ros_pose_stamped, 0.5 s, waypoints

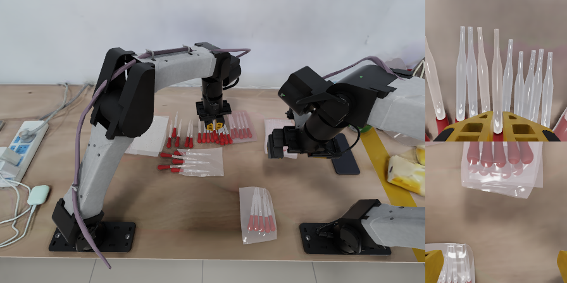R 181 -198 115, 17 -1 -99, 0 -100 1, 93. L 337 10 23, -11 -2 -99, 14 -99 0, 5. Camera -79 1 562, 55 2 -83, 1 -100 -2
right_pose: {position: {x: 0.1812, y: -0.1981, z: 0.1152}, orientation: {x: 0.996, y: 0.000, z: 0.084, w: 0.003}}
right_gripper: {position: 0.0929}
left_pose: {position: {x: 0.3374, y: 0.0099, z: 0.0229}, orientation: {x: 0.996, y: 0.071, z: -0.058, w: 0.004}}
left_gripper: {position: 0.0054}

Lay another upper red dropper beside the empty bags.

right_pose: {position: {x: 0.1814, y: -0.1979, z: 0.1153}, orientation: {x: 0.996, y: 0.000, z: 0.084, w: 0.002}}
right_gripper: {position: 0.0940}
left_pose: {position: {x: 0.3467, y: 0.0541, z: 0.0769}, orientation: {x: 0.999, y: 0.022, z: 0.012, w: 0.033}}
left_gripper: {position: 0.0015}
